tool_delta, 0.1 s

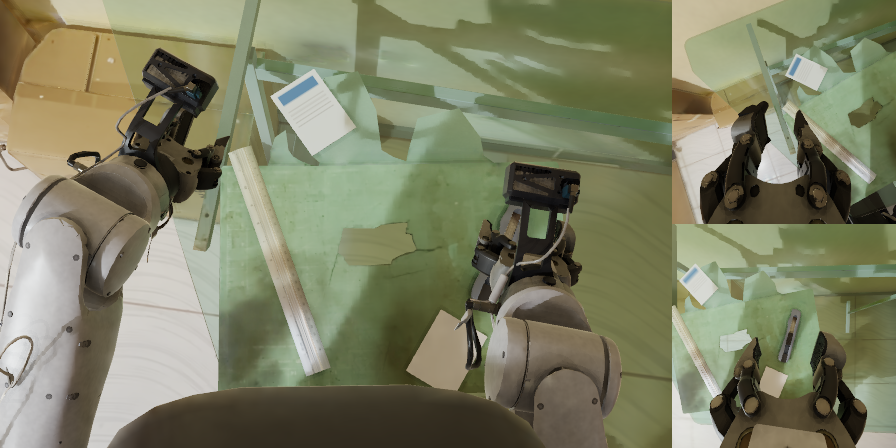R 204 906 197, 8 75 66, 99 3 -15, 73. L -147 899 307, 31 72 62, 88 4 -48, 31. Camera 1047, 0 97 22, 100 0 0

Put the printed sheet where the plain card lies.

R437482502490485513499 L502538555488489514499
